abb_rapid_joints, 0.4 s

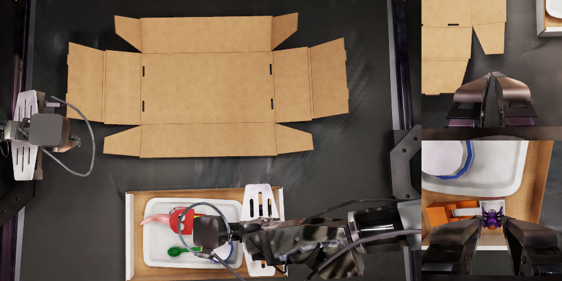R joints 14 17 14 -1 59 13, -94 -82 58, 0 1 -100, 100 3 0, 21. L joints 27 -39 69 -15 37 35, 64 270 85, 0 -43 -90, -100 0 0, 0. Camera -10 5 717, 12 0 -99, 0 -100 0
T_ROB_R: MoveAbsJ [14.3,17.4,13.9,-1.1,58.8,13.4], vmax, fine, tool0;
T_ROB_R: g_MoveTo 20.8;
T_ROB_L: MoveAbsJ [27.2,-38.7,68.6,-15.2,36.8,35.4], vmax, fine, tool0;
T_ROB_L: g_MoveTo 0.0;

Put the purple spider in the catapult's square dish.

T_ROB_R: MoveAbsJ [14.2,18.9,15.8,-1.2,56.0,13.5], vmax, fine, tool0;
T_ROB_R: g_MoveTo 0.0;
